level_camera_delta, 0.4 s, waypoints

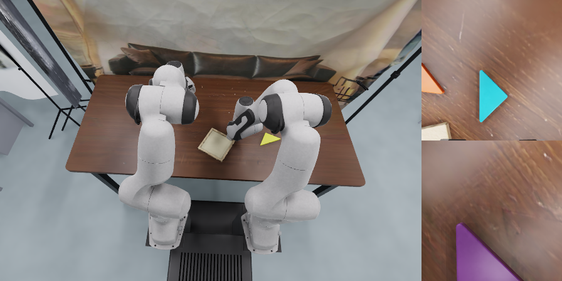R 186 1109 663, 0 100 0, 63 0 78, 46. L -153 1025 801, 0 100 0, 81 0 59, 32. Camera 1125, 2 88 48, 100 -2 0

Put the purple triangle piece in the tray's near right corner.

R486455480500540500497 L500500500500500500501
